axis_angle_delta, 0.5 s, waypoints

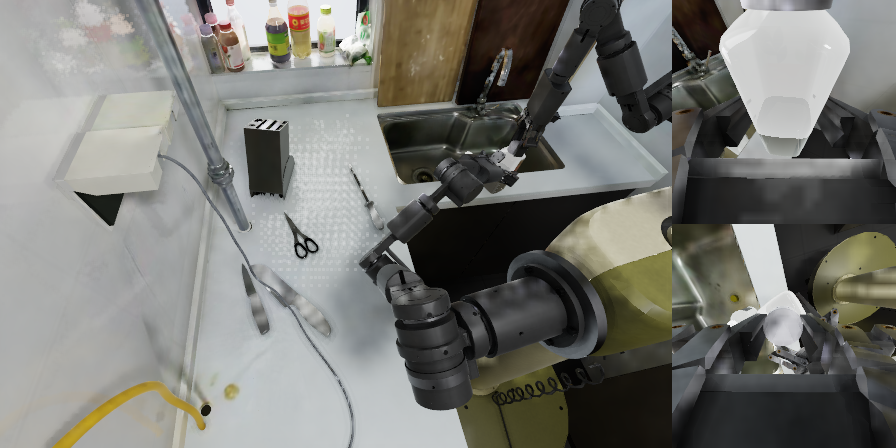R 439 -133 391, -1 0 -100, -92 40 1, 36. L 439 -132 306, 24 -86 -46, -96 -27 0, 59. Camera -79 558 1008, 54 -16 -82, -28 -96 0

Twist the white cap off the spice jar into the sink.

right position: 0.0 0.0 0.3; rotation: 0.00 0.00 1.00 56.9; gripper: 0.0
left position: 0.0 0.0 0.0; rotation: -0.55 0.70 0.45 0.1; gripper: 1.8
